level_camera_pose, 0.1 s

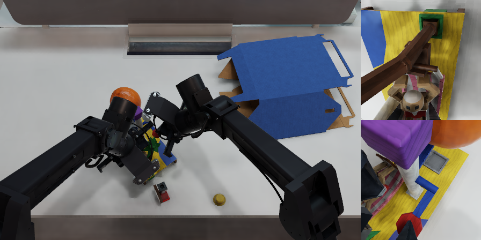R -58 752 441, -63 75 20, 30 0 95, 0. L -126 791 407, 16 93 32, -76 33 -56, 21. Camera 867, -1 85 53, 100 1 0
R485688360437575520530500595000 L468698352516593532424533444021

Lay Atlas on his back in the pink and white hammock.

R486689360438576520530500595000 L468699352516593532424533444000
